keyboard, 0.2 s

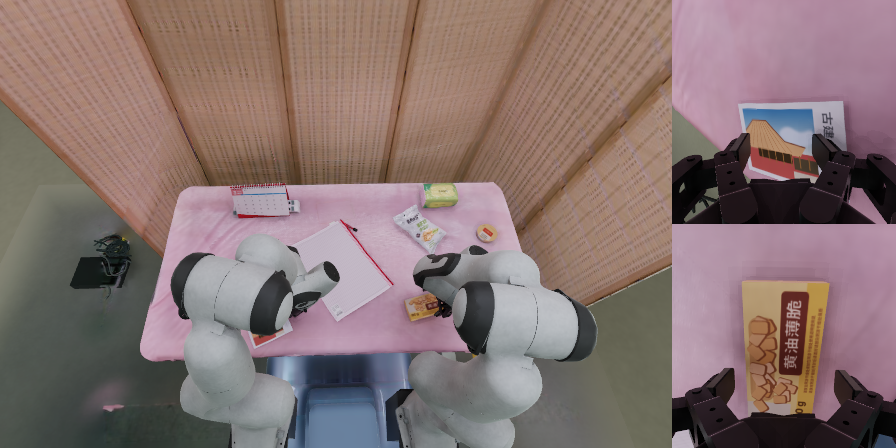R 340 1203 424, -19 98 -6, 30 0 -95, 85. L -199 1222 371, -60 78 -19, 74 63 23, 57. Camera 1256, 1 85 52, 100 -1 0

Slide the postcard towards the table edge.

R> x1 L> d8 s24
